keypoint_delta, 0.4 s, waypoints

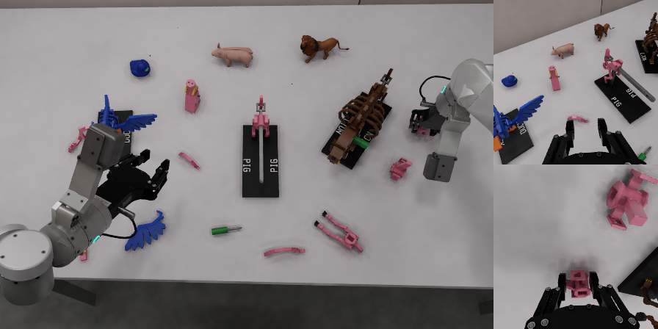R 363 821 446, 4 98 20, -98 0 20, 31. L -158 663 302, 42 49 76, 88 -1 -47, 32. Camera 848, -1 91 41, 100 1 0

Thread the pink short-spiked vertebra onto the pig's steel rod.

R500506500470501507530501495 L500500500504500498497500502
